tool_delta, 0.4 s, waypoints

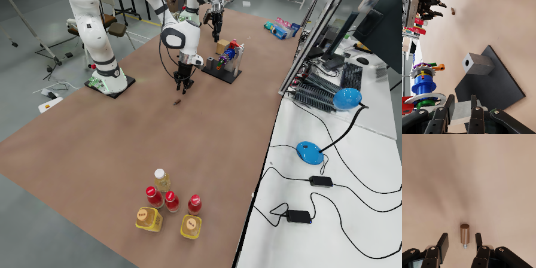R -77 688 786, -17 97 -19, 77 1 -63, 43. L 151 602 1246, 0 57 -82, -24 80 55, 27. Camera 767, 5 83 56, 100 -6 0

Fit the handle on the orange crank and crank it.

R491502522501500509501 L500500500500500500499
